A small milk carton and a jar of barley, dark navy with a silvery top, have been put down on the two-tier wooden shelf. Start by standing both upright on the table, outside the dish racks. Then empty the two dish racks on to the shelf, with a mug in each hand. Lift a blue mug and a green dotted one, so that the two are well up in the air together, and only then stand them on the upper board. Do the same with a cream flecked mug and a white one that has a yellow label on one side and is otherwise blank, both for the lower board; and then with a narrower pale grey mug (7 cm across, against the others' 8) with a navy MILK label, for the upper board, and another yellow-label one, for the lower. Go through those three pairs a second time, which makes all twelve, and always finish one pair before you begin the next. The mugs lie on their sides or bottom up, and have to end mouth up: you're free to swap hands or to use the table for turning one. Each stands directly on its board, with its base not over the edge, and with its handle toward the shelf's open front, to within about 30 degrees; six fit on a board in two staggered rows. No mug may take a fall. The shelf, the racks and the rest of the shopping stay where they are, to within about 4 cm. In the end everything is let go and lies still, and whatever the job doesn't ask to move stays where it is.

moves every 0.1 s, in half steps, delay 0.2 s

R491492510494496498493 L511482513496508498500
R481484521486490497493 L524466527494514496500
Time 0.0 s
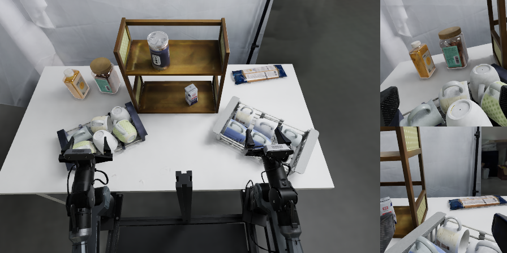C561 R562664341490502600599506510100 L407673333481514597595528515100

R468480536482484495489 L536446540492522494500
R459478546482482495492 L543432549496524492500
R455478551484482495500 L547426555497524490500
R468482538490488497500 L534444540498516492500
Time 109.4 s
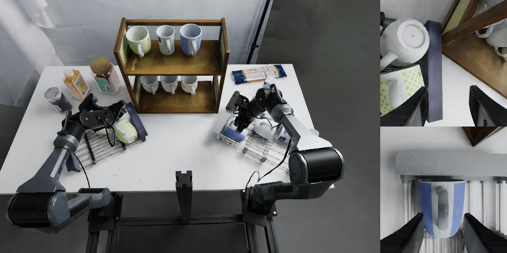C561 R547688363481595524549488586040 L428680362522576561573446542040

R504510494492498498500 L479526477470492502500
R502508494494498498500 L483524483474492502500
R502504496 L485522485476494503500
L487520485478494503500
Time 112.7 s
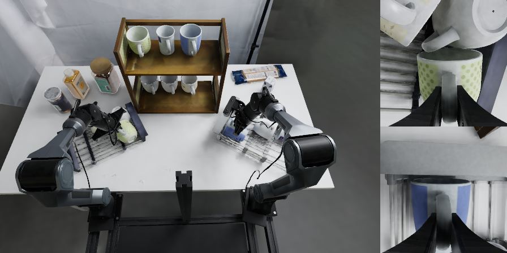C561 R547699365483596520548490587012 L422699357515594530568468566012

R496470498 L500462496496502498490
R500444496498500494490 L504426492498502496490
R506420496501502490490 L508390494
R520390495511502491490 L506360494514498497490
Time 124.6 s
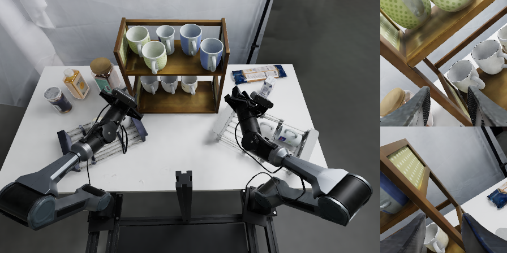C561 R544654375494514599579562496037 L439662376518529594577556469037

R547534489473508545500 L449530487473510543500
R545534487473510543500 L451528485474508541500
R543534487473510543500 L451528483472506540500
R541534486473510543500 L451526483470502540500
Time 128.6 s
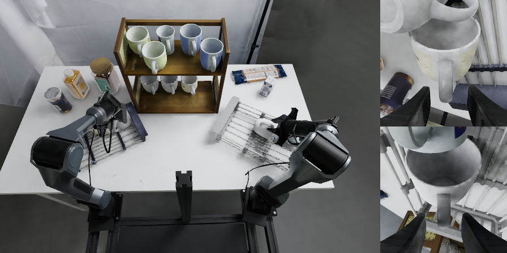C561 R582697363458577549455529416036 L399696361447583518512528405037

R492510508 L496512506
R494504504502502502463 L500506504502502498464
R494504502502500502463 L500504504502502498464
R496504502502500502478 L500504502500502498478
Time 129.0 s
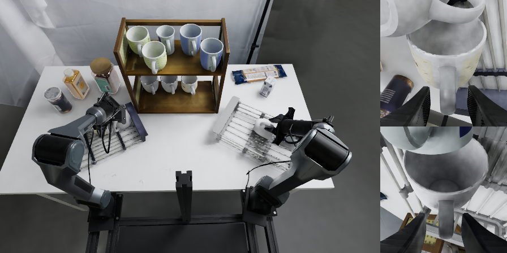C561 R581699365459577549455530416029 L397699362448583518512529405029

R496504500500500500488 L500504502500502498489
R496504500500502500488 L500504502500502498489
R496502500500502502488 L500504502500502498489
R496484500 L500482502502500500490
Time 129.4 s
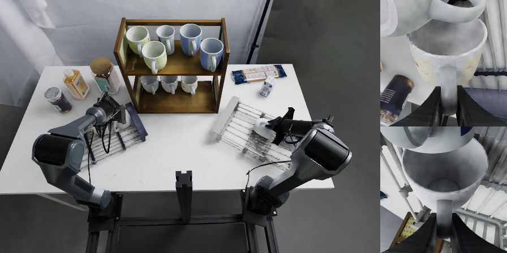C561 R581699365458576550455530416013 L397699362448583519512529405012

R496464498 L500462500
R490428499502494500490 L496426496506498500490
R486396501506490498490 L492390492512496497490
R477376519515480487490 L501366484523494487490
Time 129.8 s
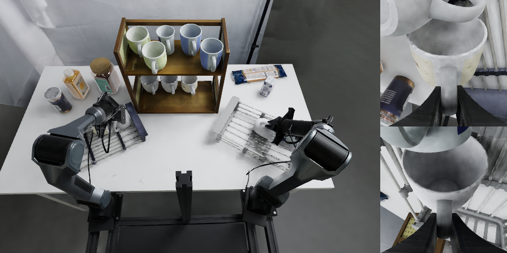C561 R581698364458576549453529416013 L397698362448583519511528405012

R468374530519474477490 L512362475529494478490
R466394538520472471490 L541390482530496468490
R470412540522474469490 L567416492528500464490
R480436533518480475490 L562442502522500471490
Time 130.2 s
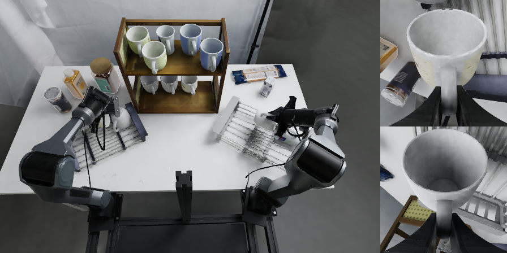C561 R577683368458576549464536414013 L398681360454585526515537408012

R484446533518482475490 L572454510520502471490
R486446535520484473490 L579456517518500469490
R488446537522484473490 L585456519518500465490
R490446541522484473490 L591454521516498465490
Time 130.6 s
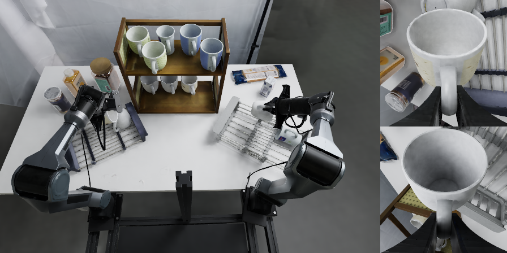C561 R572677372460578548481544412013 L407675360468589533522541412012

R492446542524484471490 L595456524514498465490
R489448543524484471490 L597458528514498465490
R496458534519490479490 L573466522512498473490
R496458534519490479490 L573466526510498473490
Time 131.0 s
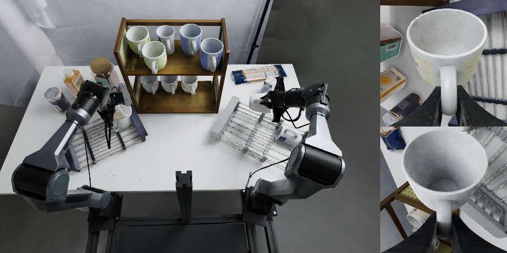C561 R569672377464579549496551414013 L421672363483591538530541414012

R498460536519488477490 L572462530510500473490
R496458538519488477490 L574460532510500473490
R498458536519490479490 L568462528510500475490
R502460530517492483490 L555464523509500479490
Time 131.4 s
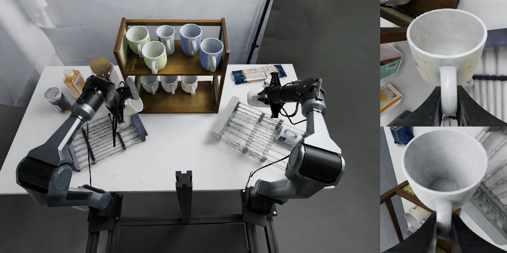C561 R566670381468580550507555417013 L431670366493592539536539415012

R504462526517494485490 L547466521509500483490
R505462524517496487490 L541464520509500485490
R505464524517496487490 L539464520509500485490
R505464524515496487490 L535464518509500486490
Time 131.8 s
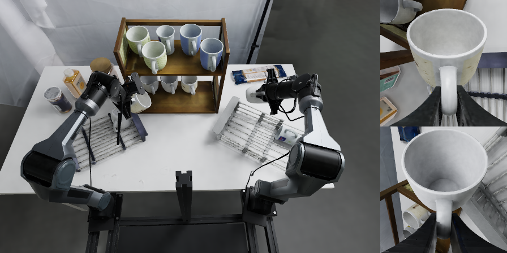C561 R565669383470580551514557419013 L437669369500592539540536415012

R507462524515496489490 L533466516509500486490
R507462522515498489490 L531468514509500486490
R505462522517498489490 L531466514509500486490
R505464520515498491490 L529466512509500488490
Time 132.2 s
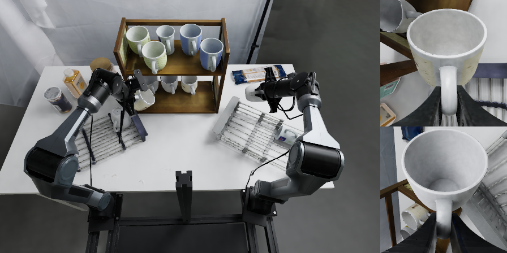C561 R564669384471581551518557420013 L440668371504592539541534416012

R507464518514500493490 L525466512509502490490
R509464519514500493490 L520468507508502492490
R509466517514500493490 L518470505508502492490
R509466517514500493490 L516470505508502492490
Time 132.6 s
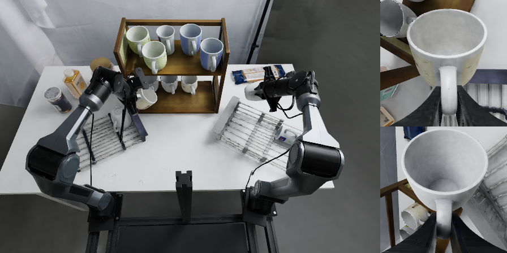C561 R564669385471581551520558421013 L442668373506592539542534416012

R509466517514500493490 L516470505508502492490
R509470515512500495490 L514474503506502494490
R506476508508500496490 L508480502506500496490
R504486502 L504486500
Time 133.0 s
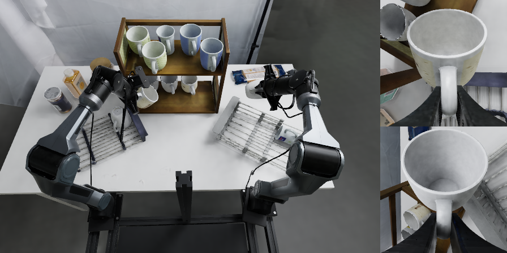C561 R564667387472580554522560423013 L444666373507591541543534416012

R502492498 L500492498
R500494498 L500496500
hold
hold
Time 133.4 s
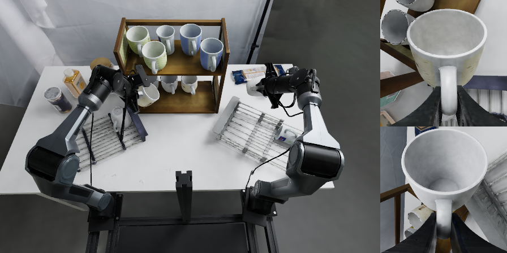C561 R565665387473579556522561424013 L445664373509590542543535417012

hold
hold
R487508487504494496490 L502512504502496494490
R473514476510488493490 L506524506507494486490
R454526461517480489490 L509542511509488477490
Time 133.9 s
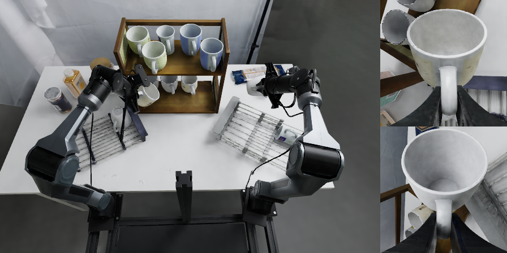C561 R565664387473578556523562425013 L445664373509590543544535417012

R441536452519474487490 L515554515512484469490
R446530461517476491490 L511546515510484473490
R444530461519476489490 L513544517512482471490
R442530459523476487490 L513544517514480469490
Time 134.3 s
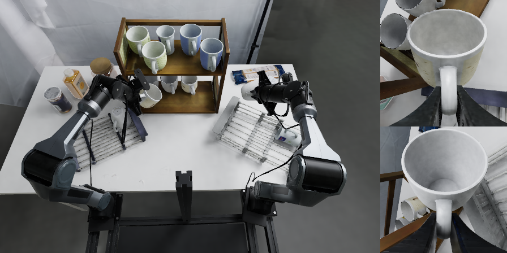C561 R558668381472575560535566433013 L447671374516586548552534421012

R450526465519478489490 L511538517512482471490
R448530463519476489490 L513540517512480471490
R442532461521474487490 L515540517514478469490
R452528467519480489490 L511532515512480473490
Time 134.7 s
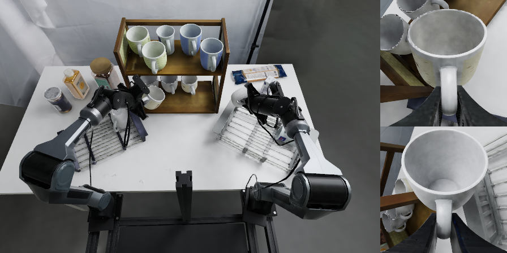C561 R549672374468571563549569447013 L449678376524581554563530428012

R448528469519478487490 L513534515512478471490
R442530469523476485490 L517538517514476469490
R453524475519480487490 L515534515512480475490
R449528477519480483490 L517540515511476477490
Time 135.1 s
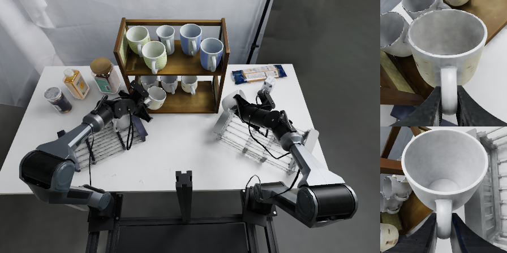C561 R541676368464566566560571463013 L451684377529573562575523438012

R439530480519476479490 L521544515512472475490
R455524485515482485490 L515536511509476481490
R450530491513482479490 L517536513509472481490
R444540495514480473490 L521538513511466479490
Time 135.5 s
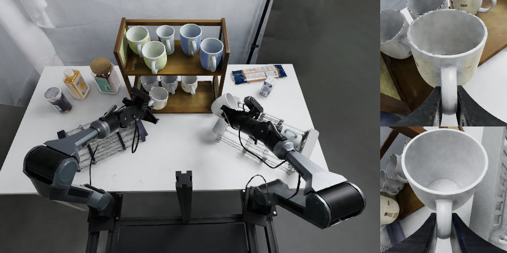C561 R531679364460561569571568481013 L455690379530564570585516449012

R434546504516478463490 L525544520513460479490
R433548514517480455490 L523550521511454481490
R442546533515486451490 L518550529511456485490
R451542547513492449490 L512548537511460487490
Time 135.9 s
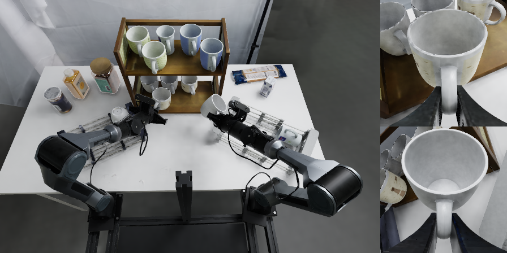C561 R520684364459559569581559498013 L461695381525557579594507466012

R464542562513494449490 L506538542511470491490
R472544568511496447490 L504528540508478494490
R488546573509500448490 L500522530506486498490
R501548576507502450490 L499522518506492500490
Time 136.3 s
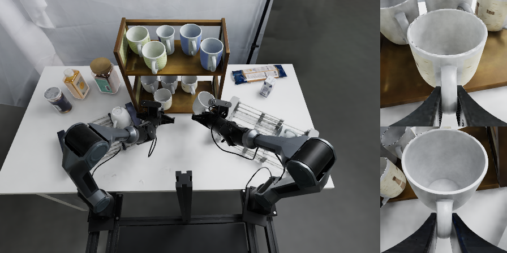C561 R512689372471562573593536506013 L463704386512553584599501485012

R509538555502502464490 L497516510504496502490
R517536547500504470490 L498514508
R525536544499506476490 L498512506
R524532535499506482490 L500508506
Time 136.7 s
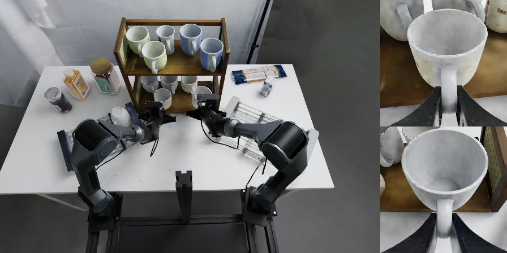C561 R511694383486564575599513507013 L463707388508552585600499491012

R520534531499506484490 L500510504
R514532527499504486490 L498514504
R511528521499502490490 L498514502
R509530515498500492490 L498516500
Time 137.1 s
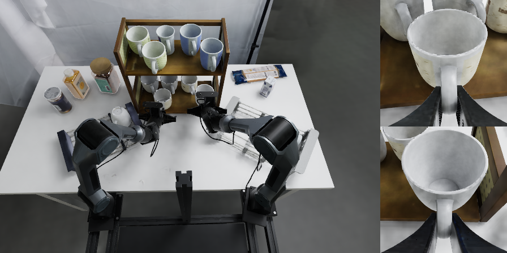C561 R514698388495565576600504504013 L463708388508551586600499491012

R508530508 L498516498
R504526506 L496518498
R504526504 L496516498498502506490
R504526502 L496516496498502506490
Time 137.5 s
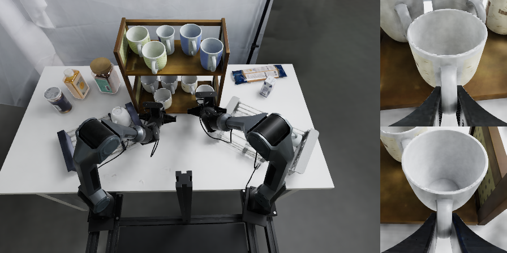C561 R515702390497566576600500504013 L464708389508550586600499491012

R506524502 L496516496498502506490
R506524500 L496516496498502506490
R508524498 L496516496498502506490
R508524496 L496514496
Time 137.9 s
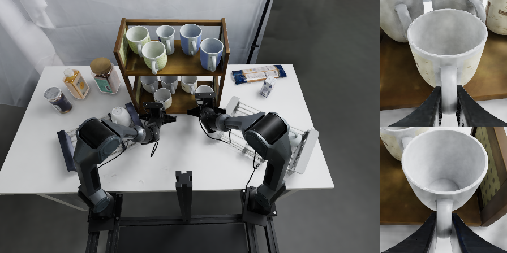C561 R514703391497565576600500504013 L464708389508550586600499491012

R510524495 L496514496
R510522495 L498514494
R510520495 L498512494
R510518497 L498512494
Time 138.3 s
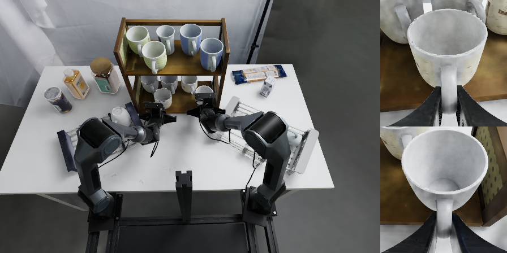C561 R514704391497565576600501504013 L464708389508549587600500491012

R510518497 L498512494
R510518497496502496490 L498510496
R510518497496502496490 L498510496
R508516496 L498510496
R506514496 L498510496
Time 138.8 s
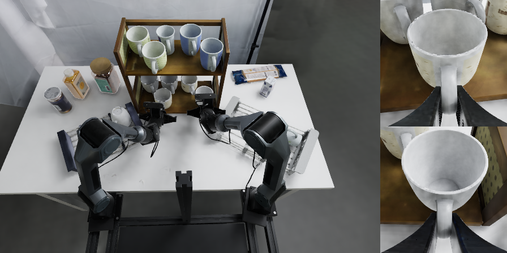C561 R514705391497565576600500504013 L464708389508549587600501491012

R504514496 L498508496
R504512496 L498508496
R502512496 L498508496
R502512496 L498508496
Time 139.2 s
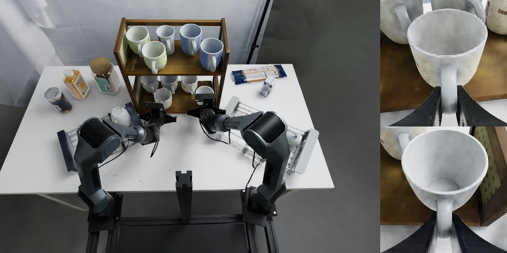C561 R515705391498565576600500503013 L464708389508549587600501491012

R502510496 L498506496
R502510496 L498506496
R502510496 L498506496
R502508496 L498506498
R502508496 L500504498
R502508496
R502508496
R502508496
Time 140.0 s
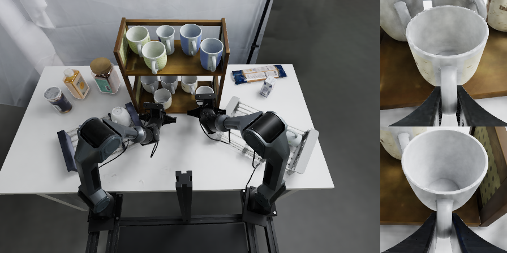C561 R515705391498565576600499504013 L463709389508550586600501491012

R500506496
R500506498498500500533 L502498502500500500535
R502506498498500500533 L502498502500500500535
R500502498500498500525 L500494502502500498526
R490484503504498502506 L499476512508498496507
R488478505506498502500 L499474512510498497500
R488478505506496502500 L501474512510498497500
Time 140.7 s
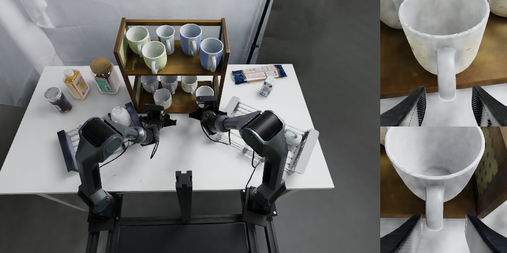C561 R517709390500567574600498502044 L463713387508554583599502489045

R490480505506498502500 L501476510508498496500
R493472490 L501476490
R494466472502498502500 L500476470502500498500
R511456457502490500500 L491470449499496490500
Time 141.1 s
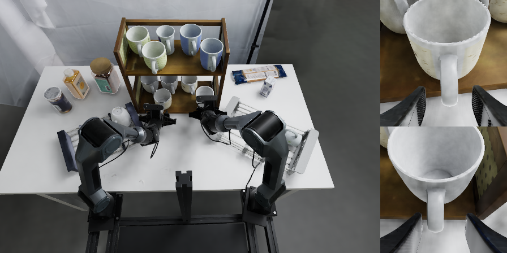C561 R516708390499567575600498502044 L463711388508552585600501490045

R531452446500482498500 L484470435495492484500
R533462452500482496500 L483476445493490482500
R546472465498474494500 L481482457491486477500
R566480474499470490500 L480488465492484473500
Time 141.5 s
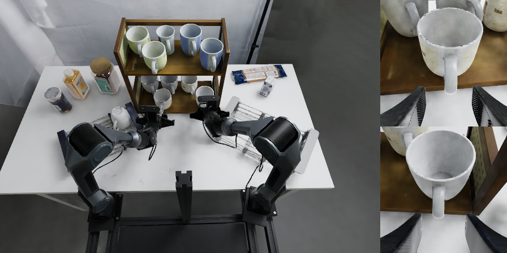C561 R517699384494565576600500508044 L462704381509550586600496492045

R573486478499468488500 L480494467490486471500
R575492480497466486500 L482498471490486471500
R579500481493466484500 L479500477490486471500
R583504479491466481500 L477500479490484471500
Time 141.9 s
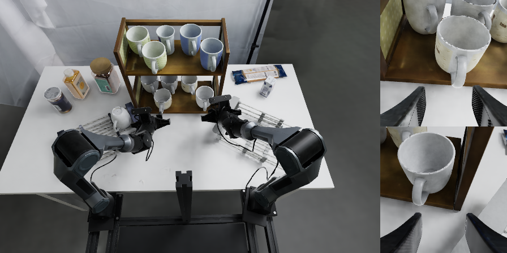C561 R527694380485565574597498522044 L458700377508550586598482501045

R557506481493476488500 L483504485489488479500
R555506481491478485500 L483506485489488479500
R563506480489478481500 L479506485489486477500
R580506477485476479500 L475504484490484473500
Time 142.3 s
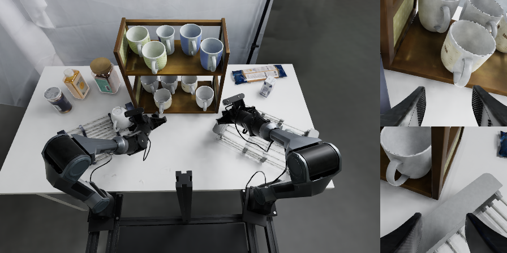C561 R540693379478568570593492537044 L455698374508551586594468510045

R586508471481476477494 L473504484488482471494
R586502475481476475494 L473506484488482469494
R579498479483478477500 L477508485488482471500
R580496477481478475500 L475508484488482471500
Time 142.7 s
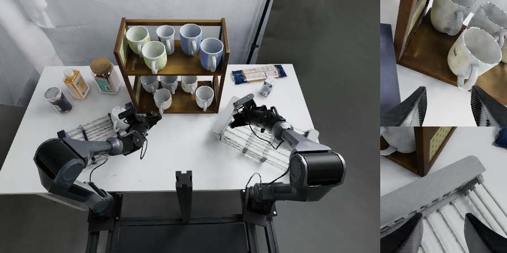C561 R552694375477576561586486549041 L451696373508552585588456519042

R582494473479478475500 L475508484488482471500
R574494474481480477500 L477510487490484473500
R576496472479480477500 L477510485490482471500
R580496473477480477500 L475512484488480469500
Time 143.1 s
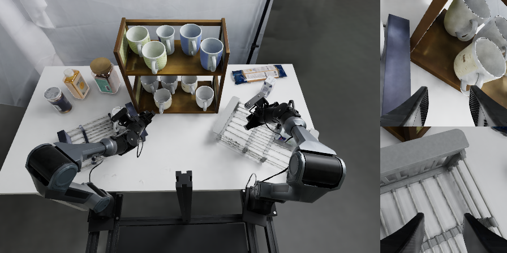C561 R565693372481584551578480560039 L447695372507553584577443530040

R570498476479482479500 L479510487490484473500
R572504472475480478500 L479512487488484473500
R578506471471480478500 L477512485488482471500
R568506474473484482500 L483512485489486475500
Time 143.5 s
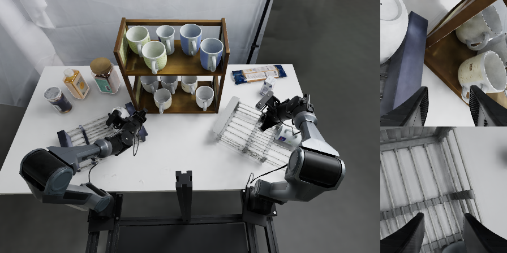C561 R577690369488590542568477569039 L442695371505555583562433541040

R570506472471482482500 L481514485488482471500
R576508470467482480500 L479514485488480469500
R562508474473484484500 L483514485489486475500
R564514472469484484500 L481516485488482471500
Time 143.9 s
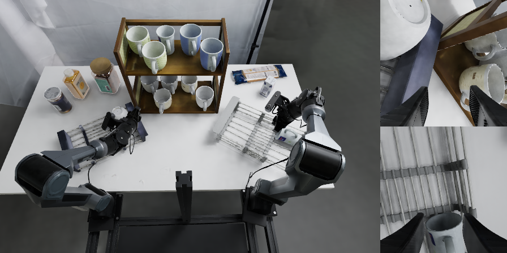C561 R589689366495595529559479578039 L438695370504557582546426549040

R570520470463482482500 L479518483486480469500
R566522474465484484500 L475518482484476463500
R556526475467486486500 L473518480484474461500
R531520482478490493500 L473520480484472461500
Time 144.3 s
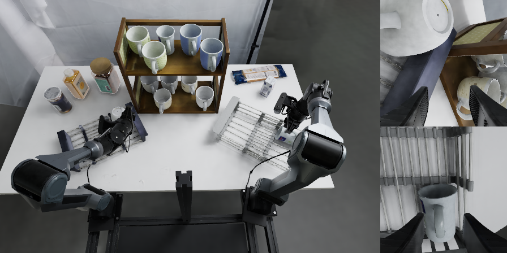C561 R600690363504599514549486586039 L434696369503560580526422557040

R515514489486494497500 L475520478484472461500
R504510492492498500500 L477520479484474463500
R502510494 L479520479484474461500
R500510494 L479520479484474463500
